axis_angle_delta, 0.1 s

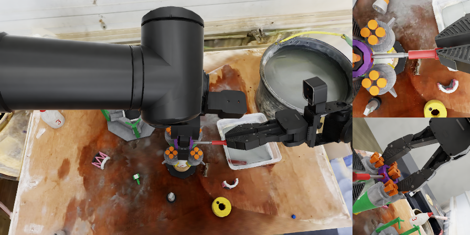R 351 -160 206, -7 97 -22, 87 -5 -50, 14. L 353 -37 202, 0 0 -100, -99 11 0, 48. Camera 155 -5 761, 44 -3 -90, -7 -100 0

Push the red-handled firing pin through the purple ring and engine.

right position: -0.1 0.7 0.1; rotation: 0.21 0.81 0.54 0.2; gripper: 0.0
left position: 0.0 0.1 -0.2; rotation: 0.96 -0.04 0.28 0.1; gripper: 0.4
